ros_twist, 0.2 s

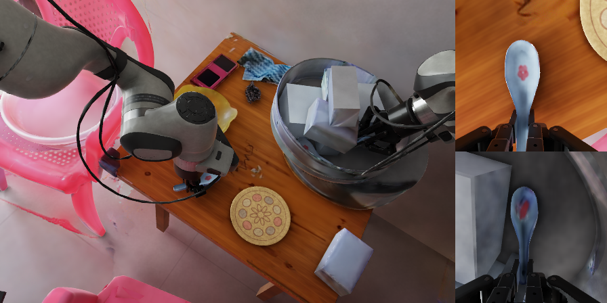R 501 -398 164, 1 43 -90, -89 -41 -20, 12. L 377 2 23, 2 -4 -100, -83 -56 1, 15. Camera 0 0 864, 51 -9 -86, 9 -98 16

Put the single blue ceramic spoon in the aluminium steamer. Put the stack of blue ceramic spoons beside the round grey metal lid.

right_twist: {linear: {x: -0.001, y: -0.001, z: 0.004}, angular: {x: 0.00, y: -0.01, z: -0.01}}
right_gripper: {position: 0.000}
left_twist: {linear: {x: 0.000, y: 0.002, z: 0.000}, angular: {x: 0.00, y: 0.00, z: 0.00}}
left_gripper: {position: 0.000}
